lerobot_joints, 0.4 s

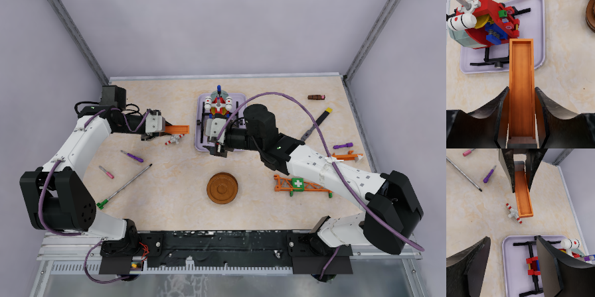R joints 44 80 56 7 -28 -36, 271 47 244, 27 93 -25, 88 -13 45, 58. L joints 0 87 69 -49 57 90, 338 182 186, 22 -85 -48, -92 -1 -40, 29. Camera -114 -18 855, 49 2 -87, 0 -100 -2
{"right_j1.pos": 44.4, "right_j2.pos": 79.9, "right_j3.pos": 56.2, "right_j4.pos": 7.4, "right_j5.pos": -27.9, "right_j6.pos": -36.4, "right_grip.pos": 67, "left_j1.pos": 0.2, "left_j2.pos": 86.8, "left_j3.pos": 69.4, "left_j4.pos": -48.5, "left_j5.pos": 57.5, "left_j6.pos": 90.1, "left_grip.pos": 33}

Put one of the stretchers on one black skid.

{"right_j1.pos": 44.4, "right_j2.pos": 79.9, "right_j3.pos": 56.2, "right_j4.pos": 7.4, "right_j5.pos": -27.9, "right_j6.pos": -36.4, "right_grip.pos": 67, "left_j1.pos": -4.2, "left_j2.pos": 84.2, "left_j3.pos": 69.5, "left_j4.pos": -51.8, "left_j5.pos": 62.0, "left_j6.pos": 95.1, "left_grip.pos": 0}
